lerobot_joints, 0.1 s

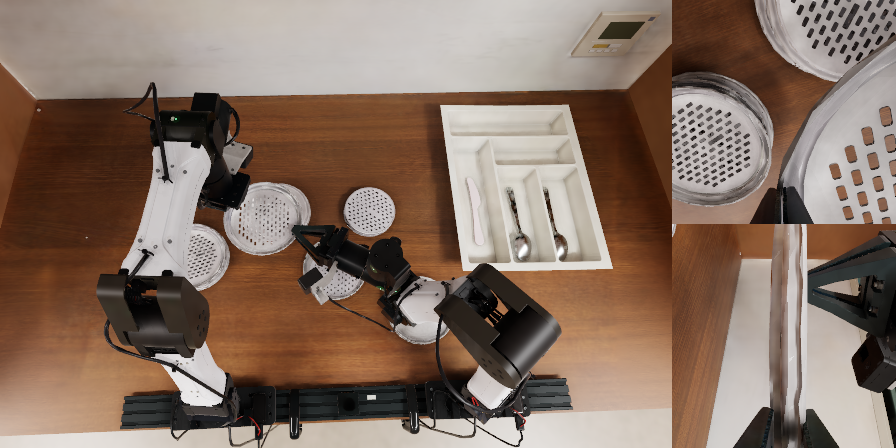R joints 41 106 33 72 -20 -90, 307 93 180, 49 87 -2, 2 1 100, 12. L joints -5 109 107 -86 -2 14, 362 230 194, -1 2 -100, -31 -95 -2, 3. Camera 35 45 931, 36 -3 -93, -3 -100 2
{"right_j1.pos": 40.8, "right_j2.pos": 106.3, "right_j3.pos": 33.0, "right_j4.pos": 72.2, "right_j5.pos": -20.2, "right_j6.pos": -90.4, "right_grip.pos": 13, "left_j1.pos": -5.2, "left_j2.pos": 109.4, "left_j3.pos": 106.7, "left_j4.pos": -86.3, "left_j5.pos": -1.9, "left_j6.pos": 13.8, "left_grip.pos": 3}

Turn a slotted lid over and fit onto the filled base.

{"right_j1.pos": 41.1, "right_j2.pos": 106.4, "right_j3.pos": 33.3, "right_j4.pos": 71.9, "right_j5.pos": -20.4, "right_j6.pos": -90.8, "right_grip.pos": 0, "left_j1.pos": -5.4, "left_j2.pos": 109.1, "left_j3.pos": 106.3, "left_j4.pos": -86.1, "left_j5.pos": -0.4, "left_j6.pos": 14.0, "left_grip.pos": 0}
